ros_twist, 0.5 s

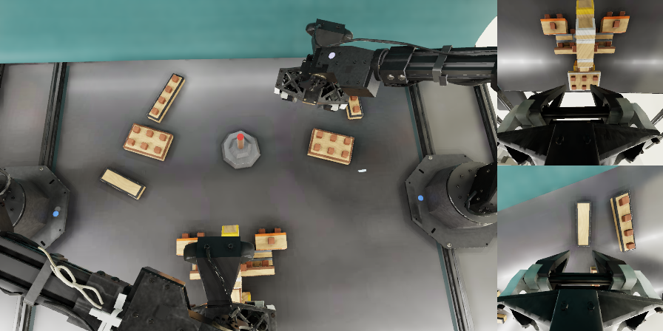R 240 -165 39, 23 -7 -97, -29 -96 1, 51. L -201 30 142, 1 4 -100, 1 -100 -4, 55. Camera -120 -7 704, 29 -2 -96, -3 -100 1

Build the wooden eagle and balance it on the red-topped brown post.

right_twist: {linear: {x: 0.015, y: -0.012, z: -0.035}, angular: {x: 0.00, y: -0.01, z: 0.00}}
right_gripper: {position: 0.050}
left_twist: {linear: {x: 0.000, y: -0.001, z: 0.000}, angular: {x: 0.00, y: 0.00, z: 0.00}}
left_gripper: {position: 0.055}
